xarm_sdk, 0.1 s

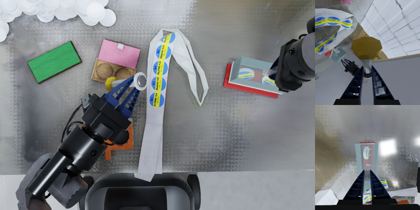R 441 -365 137, 0 -3 -100, -98 22 -1, 14. L 402 -1 211, 79 -61 -7, 50 57 66, 20. Camera 315 -28 839, 6 -4 -100, -1 -100 4
right.set_servo_cartesian([440.5, -364.8, 137.2, -179.7, -1.8, -102.5])
right.set_gripper_position(118)
left.set_servo_cartesian([402.0, -1.2, 211.5, 95.9, 48.8, 56.7])
left.set_gripper_position(168)

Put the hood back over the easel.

right.set_servo_cartesian([438.1, -364.4, 112.6, -180.1, -1.9, -102.6])
right.set_gripper_position(0)
left.set_servo_cartesian([402.0, -1.1, 211.4, 95.9, 48.9, 56.9])
left.set_gripper_position(0)
